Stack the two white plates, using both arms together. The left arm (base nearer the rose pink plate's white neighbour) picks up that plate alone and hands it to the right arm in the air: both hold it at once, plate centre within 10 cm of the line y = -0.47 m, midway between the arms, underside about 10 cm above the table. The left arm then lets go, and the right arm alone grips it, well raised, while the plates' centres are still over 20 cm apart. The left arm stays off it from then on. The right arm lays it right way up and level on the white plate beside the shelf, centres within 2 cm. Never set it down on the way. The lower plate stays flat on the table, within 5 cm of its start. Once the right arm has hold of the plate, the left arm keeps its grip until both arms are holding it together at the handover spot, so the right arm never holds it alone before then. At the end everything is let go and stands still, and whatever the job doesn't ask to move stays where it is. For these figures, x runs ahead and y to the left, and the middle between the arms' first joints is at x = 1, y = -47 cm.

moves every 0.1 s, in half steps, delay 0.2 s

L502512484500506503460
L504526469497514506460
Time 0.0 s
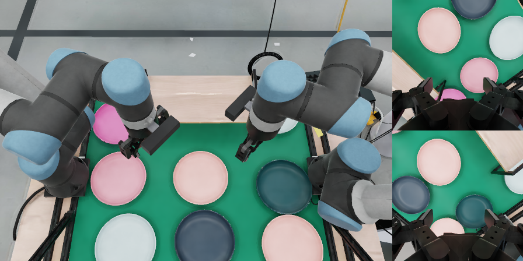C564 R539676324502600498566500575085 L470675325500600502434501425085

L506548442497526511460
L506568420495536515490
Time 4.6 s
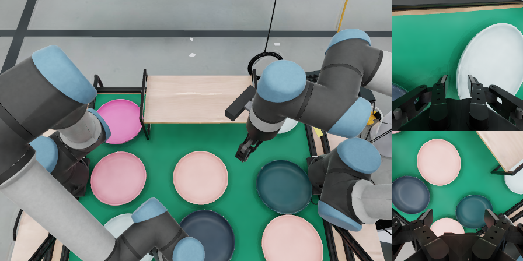C564 R539676324502600498566500575085 L467748262460591507410459516034

L500500500500500500480
L501500501500500500494
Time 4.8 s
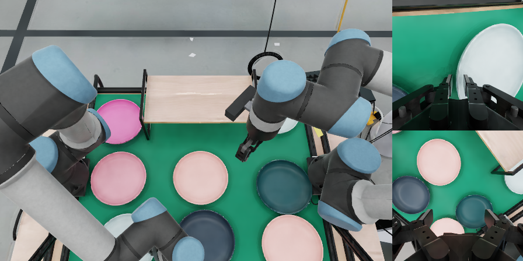C564 R539676324502600498566500575085 L467748262460591506410460516013

L501500501500500500494
L501500501500500500494
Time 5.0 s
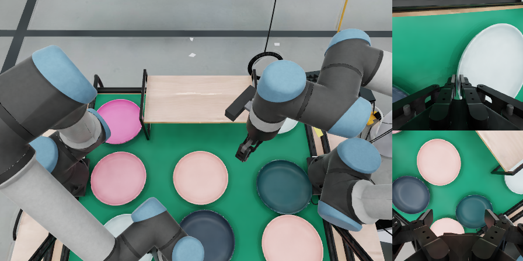C564 R539676324502600498566500575085 L467748262460591506410460517006

R489508503497496503460 L501482501
R477518505493490504460 L501464501
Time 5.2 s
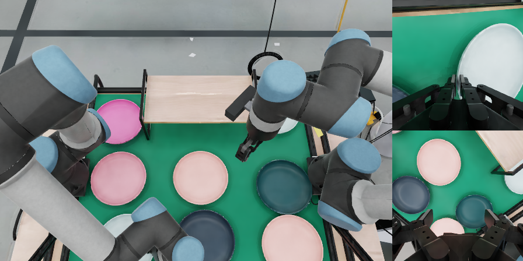C564 R539676324502600498566500575085 L467748262460591506410460517006

R454534510487482507460 L506428503500504500494
R436550514481474509490 L510396502500510500494
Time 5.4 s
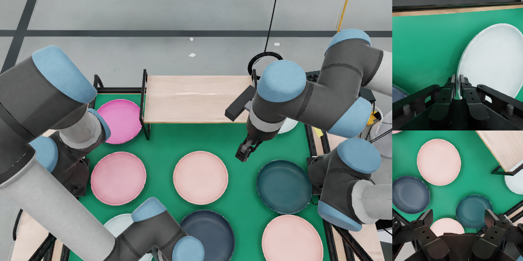C564 R539676324502600497566501575085 L467748262460591506410459517006

R412568520477466514460 L542368515500528500494
R392584525471458516474 L571348526500544500494
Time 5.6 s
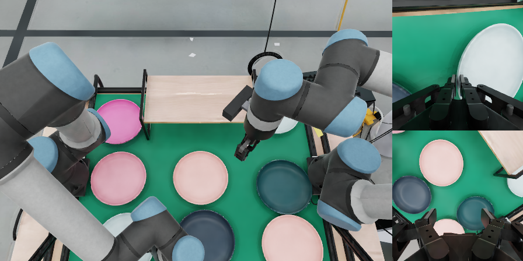C564 R537678324500600495563503577067 L467745263460591507410459517006

R378596528468452519488 L618368546500560500494
R369606528464448520489 L654394561500570500494
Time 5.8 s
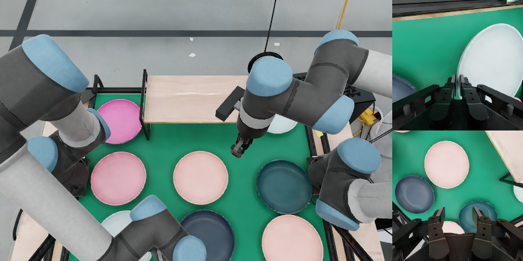C564 R532681325499600491558508581045 L468738263460591509411459520006

R375614522463448522500 L681428574500574500494
R382620515463448522500 L696456582500576500494
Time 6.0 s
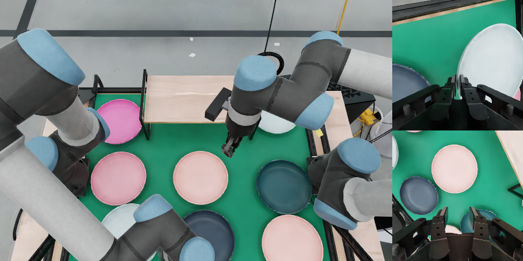C564 R525687327496599484549516586035 L474730265461591513414459531006

R402616505468456519500 L688476578501572501494
R421612495474462516500 L676486573501566501494
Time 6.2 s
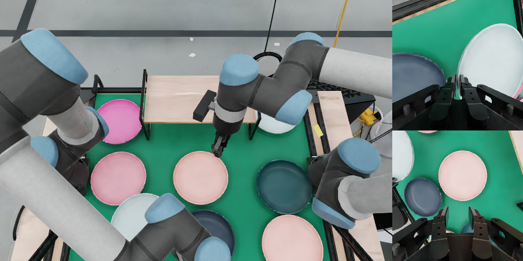C564 R517693328494597476539524589034 L484725270463591519420459543006

R445596489483474511500 L646492560501554501494
R464580485490484507500 L619496547501544501494
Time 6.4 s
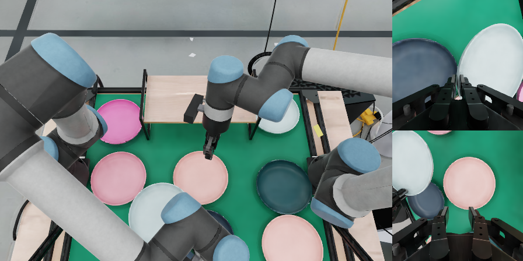C564 R511700329493595469528532590034 L496724275467591525428459555006

R481556488494492503500 L580496532501528501494
R490536490 L550498518500518500494
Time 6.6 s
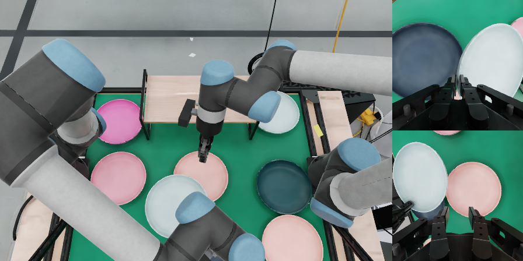C564 R507706328492593464522537591034 L505723279470591529435458564006

R496520493 L528498509500510500494
R499512496 L515498505
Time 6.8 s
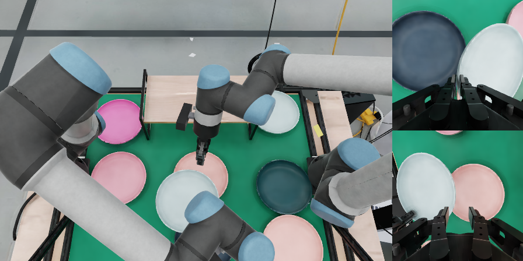C564 R505710328492593463520538590034 L511723281471591531440458568006

R500506497 L508498503
R500504497 L506498500
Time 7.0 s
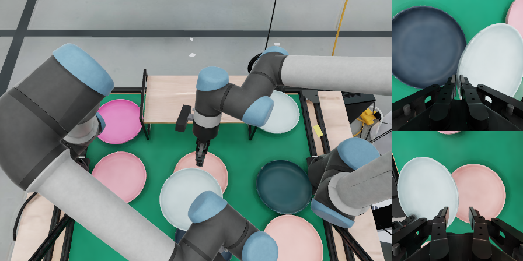C564 R505711327492592463519538590034 L512723282472591532442458569006

L504498499
hold
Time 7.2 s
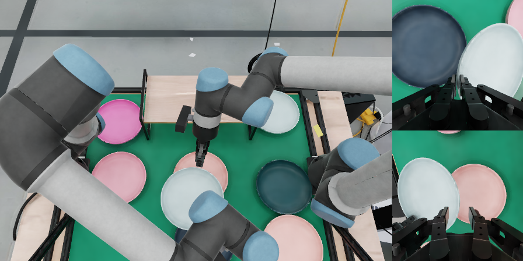C564 R505712327493592462519538590034 L513723282472591532442458570006

hold
hold
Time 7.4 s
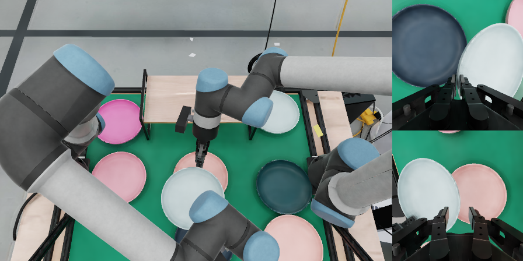C564 R505712327493592462519538590034 L513723282472591532442458570006

hold
hold
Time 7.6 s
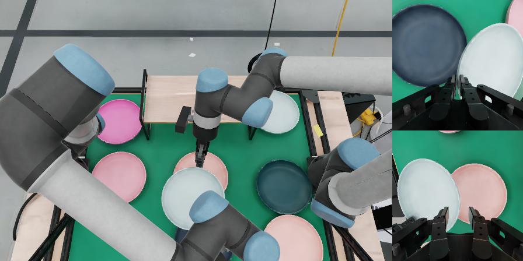C564 R505712327493592462519538590034 L514723282473591532442458570006

R497516494
R497532489497500497500
R496548482
R495560477
R495558477
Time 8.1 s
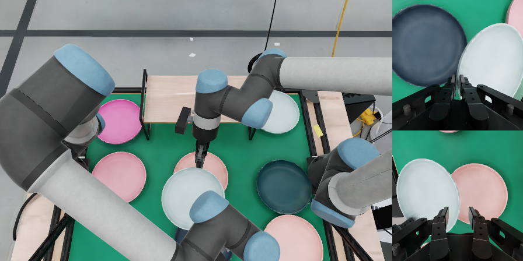C564 R505713326493592462519539590034 L514723282473591532442458570006

R495552480
R496538484
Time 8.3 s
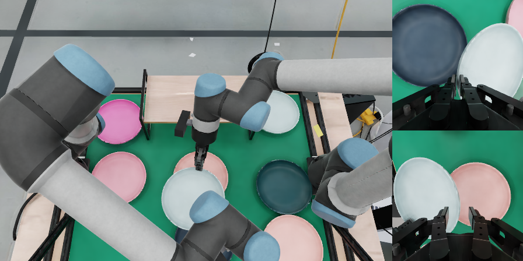C564 R505717325494592461519539590034 L514723282473591532442458570006

R497524491
R499514496
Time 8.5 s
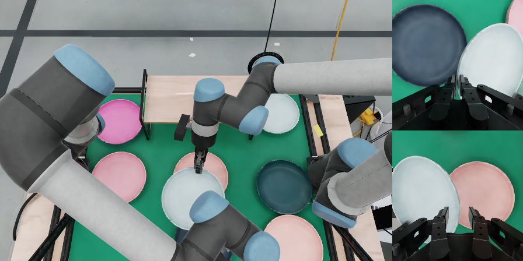C564 R504720324494592461520539590034 L514723282473591532442458570006

R500508497
R499504499
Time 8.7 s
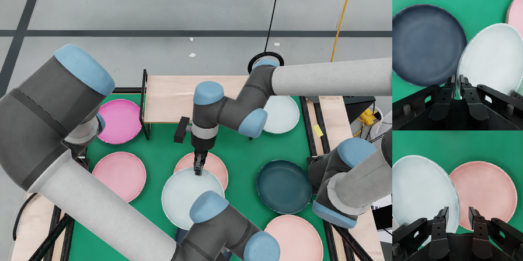C564 R504722323494592461520539590034 L514723282473591532442458570006

hold
R500502500500500500466
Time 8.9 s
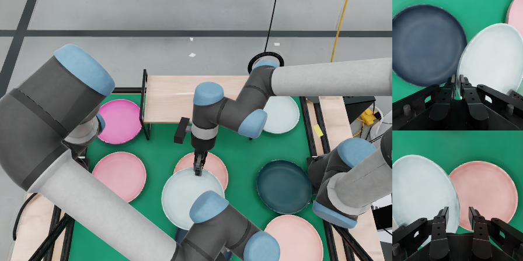C564 R504722323494592461520539590034 L514723282473591532442458570006

R500502500500500500466
R500500500500500500466
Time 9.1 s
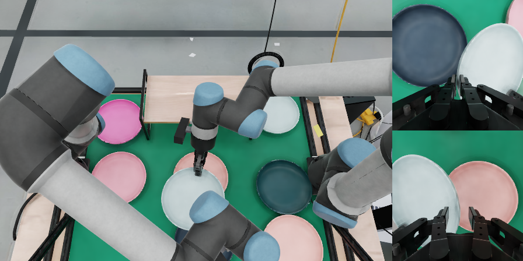C564 R504722323494592461520539590034 L513723282472591532442458570006

hold
R500500500500500500477
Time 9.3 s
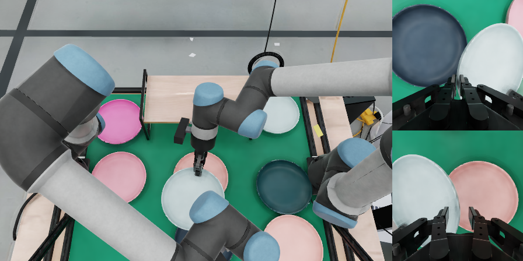C564 R504723323494592461520539590028 L513723282472591532442458570006

R500500500500500500491
R500500500500500500494
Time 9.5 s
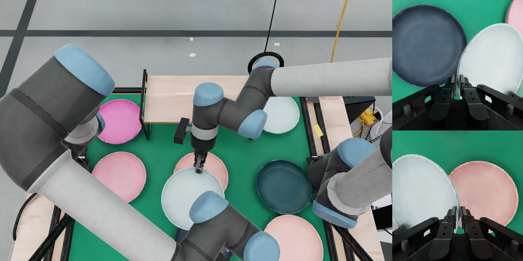C564 R504723323494592461520539590007 L513723282472591532442458570006

R500500500500500500494
R500500500500500500494
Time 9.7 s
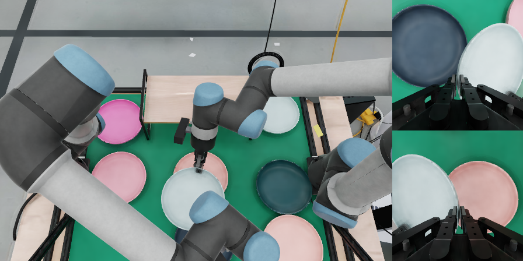C564 R504723323494592461520539590006 L513723282472591532442458570006

hold
L501498501500500500540
L501498501500500500540
L503488497500500500540
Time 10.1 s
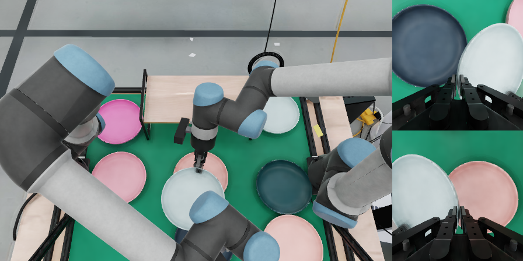C564 R504723323494592461520539590006 L513723282472591532442458570006

L506480494500500500540
R501492504 L513458485500500500533
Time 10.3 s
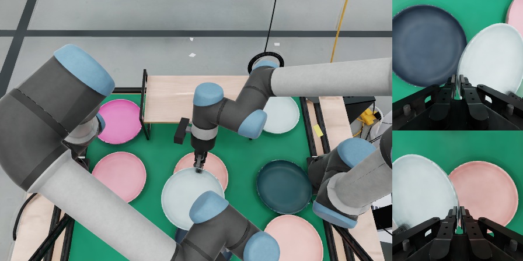C564 R504723323494592461520539590006 L513723282472591532442458570012

R504482510 L520438478500500500518
R507462521 L534412463499500499505
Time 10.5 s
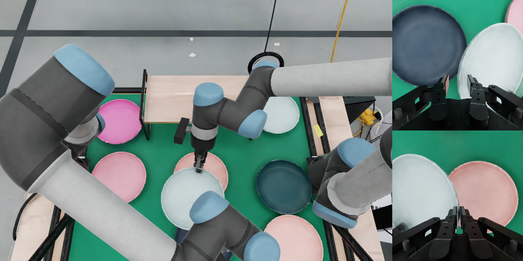C564 R504723323494592461520539590006 L513722282472590532443457570039

R508442534 L542394449499500499505
R514414553500498500494 L548388440
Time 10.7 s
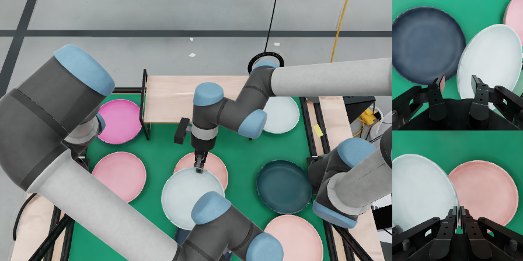C564 R504722323494592461520539590006 L514719281472590532443457570049

R519394570501496501494 L553388436
R536378593501494501494 L547404442
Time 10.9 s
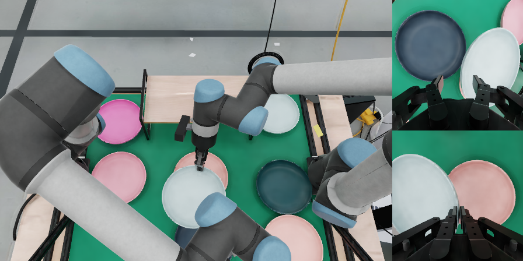C564 R505719325494592461520540590006 L517713278472591532443458570051

R552368613501492501494 L541418450
R576376632501490501494 L529444464
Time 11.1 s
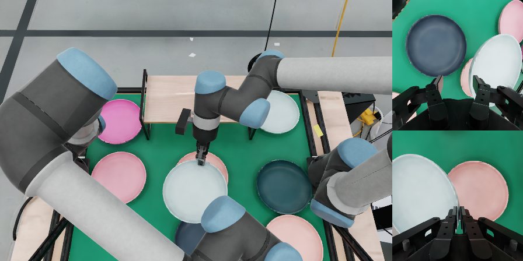C564 R506714328495592460519540590006 L520706275473591532442458570051

R595388647501490501494 L518466475
R615414656503490503494 L510482485
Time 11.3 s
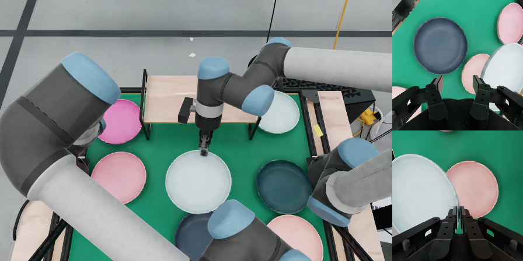C564 R509707334495592460518540590006 L522701272473591532442458570051

R630438660503490503494 L505492490
R640460662503488503494 L504498493
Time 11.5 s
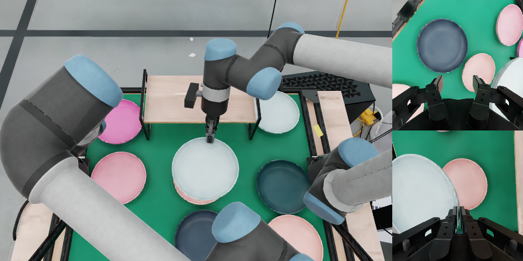C564 R514700343496592460516540590006 L524698270473591532442458570051

R647474661501488501494 L503500494
R651484660501488501494 L502502496
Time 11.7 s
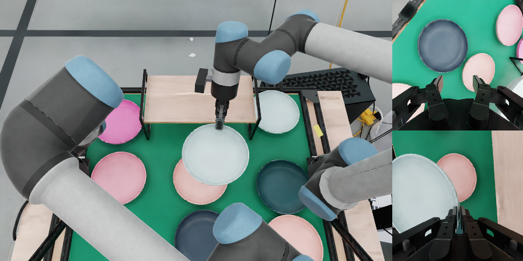C564 R521696353496592461514540591006 L524698270473591532442458570051

R653488658501488501494
R657492657501490501494
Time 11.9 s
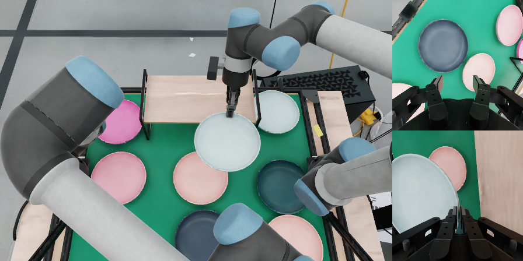C564 R530695362497592461511539591006 L524698269473591532442458570051

R660492654501490501494
R663494651501490501494
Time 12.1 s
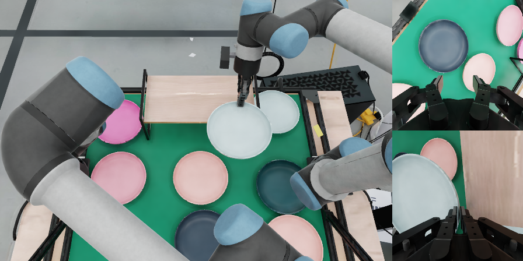C564 R539695372498592460509540591006 L524698269473591532442458570051

R666494649501488501494
R670494645501488501494
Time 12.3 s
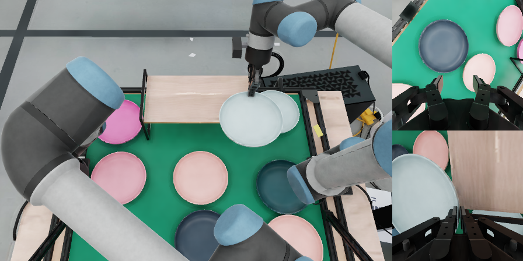C564 R548694381498592461507539592006 L524698269472591532442458570051

R675496640501488501494
R676502636501490501494
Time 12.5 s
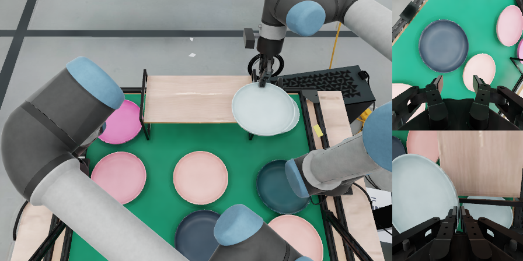C564 R558694390499592461505539592006 L524698269473591532442458570051

R679508633501492501494
R651552616
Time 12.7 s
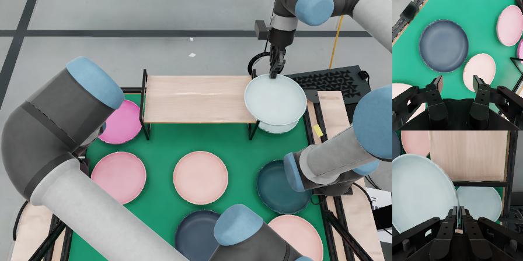C564 R568694398499592461502539592006 L524698269473591532442458570051

R623596598
R575640567
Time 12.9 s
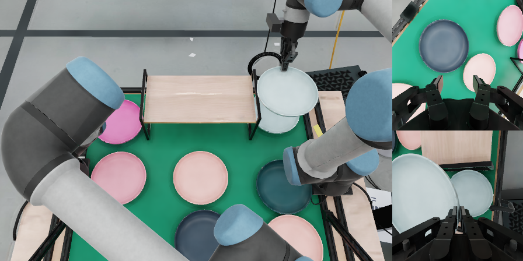C564 R578695406500592461500539592006 L524698269473591532442458570051

R534672539
R498680518
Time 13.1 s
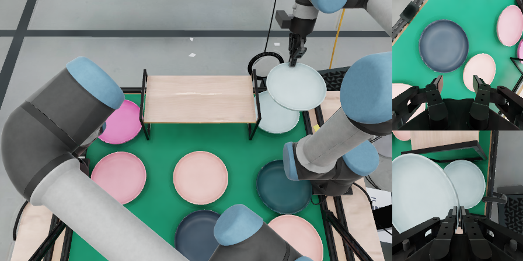C564 R586699413500592461499539592006 L524698269473591532442458570051

R474678505
R460654499
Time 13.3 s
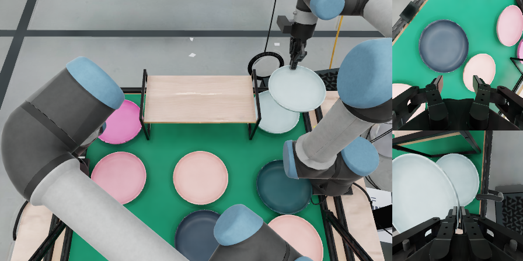C564 R588709416500592461499539592006 L524698269473591532442458570051

R451632497
R452602496
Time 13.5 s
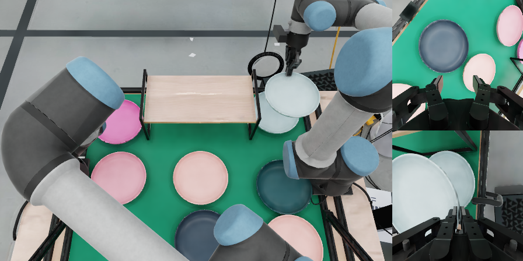C564 R587720416500592461499539592006 L524698269472591532442458570051

R458578496
R470550498
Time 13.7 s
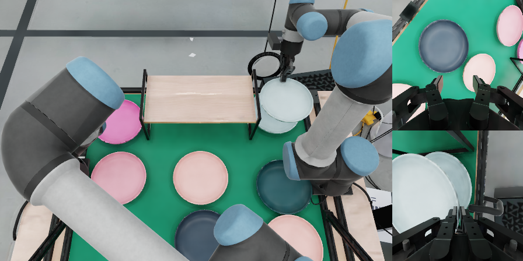C564 R584729416500592461499539592006 L524698269472591532442458570051

R482530498
R489516500
